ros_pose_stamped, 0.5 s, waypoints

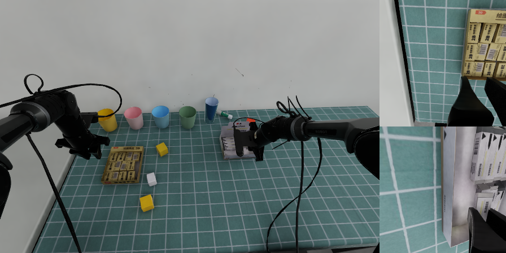R 419 -207 36, 38 0 -92, 92 3 38, 14. L 336 352 122, 1 1 -100, 4 -100 -1, 28. Camera 25 49 603, 66 -3 -75, -3 -100 1
right_pose: {position: {x: 0.4195, y: -0.2067, z: 0.0357}, orientation: {x: 0.682, y: 0.706, z: 0.136, w: 0.138}}
right_gripper: {position: 0.0137}
left_pose: {position: {x: 0.3359, y: 0.3517, z: 0.1224}, orientation: {x: -1.000, y: -0.018, z: -0.003, w: 0.004}}
left_gripper: {position: 0.0282}

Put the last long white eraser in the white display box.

right_pose: {position: {x: 0.4152, y: -0.2086, z: 0.0214}, orientation: {x: 0.682, y: 0.706, z: 0.129, w: 0.137}}
right_gripper: {position: 0.0070}
left_pose: {position: {x: 0.3359, y: 0.3515, z: 0.1221}, orientation: {x: -1.000, y: -0.017, z: -0.002, w: 0.005}}
left_gripper: {position: 0.0275}
